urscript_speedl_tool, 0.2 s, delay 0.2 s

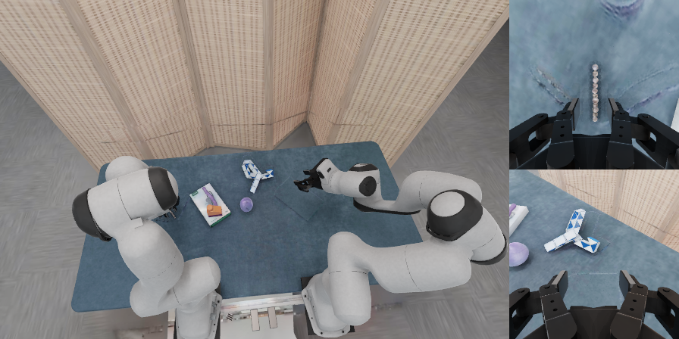R 189 1016 598, -55 67 50, 68 0 73, 60. L -407 1156 503, 1 100 -1, 77 0 64, 34. Camera 1190, -1 85 53, 100 1 0

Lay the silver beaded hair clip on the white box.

speedl(in_tool([0.000, 0.000, 0.000, 0.00, 0.00, 0.00]), a=5) # right
rq_move(76) # right
speedl(in_tool([0.002, 0.003, 0.001, 0.00, 0.00, 0.00]), a=5) # left
rq_move(153) # left
